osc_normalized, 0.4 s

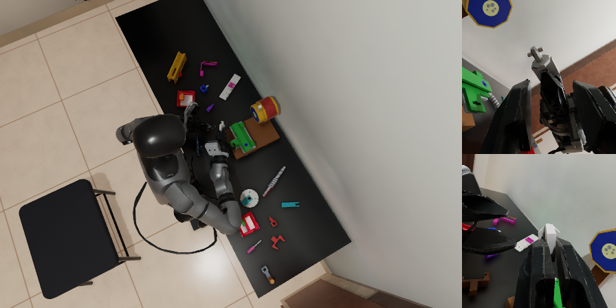R 230 58 184, 48 88 6, 80 -46 38, 7. L 200 96 174, 74 -59 31, -48 -15 86, 36. Camera 87 -322 1257, 12 25 -96, 90 -44 0

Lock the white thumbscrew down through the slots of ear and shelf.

[0.037, -0.051, -0.055, -0.389, 0.185, 0.043, 1.00, 0.031, -0.014, -0.088, 0.412, -0.169, -0.118, 0.09]
